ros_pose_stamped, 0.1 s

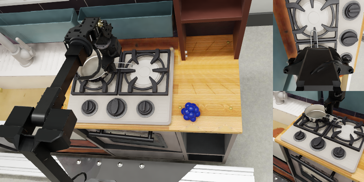R 356 -16 103, 2 0 -100, -100 7 -2, 40. Camera 3 -249 717, 38 23 -89, 9 -97 -22
pose: {position: {x: 0.3563, y: -0.0159, z: 0.1026}, orientation: {x: -0.682, y: 0.731, z: -0.008, w: 0.006}}
gripper: {position: 0.0399}

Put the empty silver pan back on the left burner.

pose: {position: {x: 0.3285, y: -0.0398, z: 0.1224}, orientation: {x: -0.685, y: 0.729, z: -0.007, w: -0.005}}
gripper: {position: 0.0397}
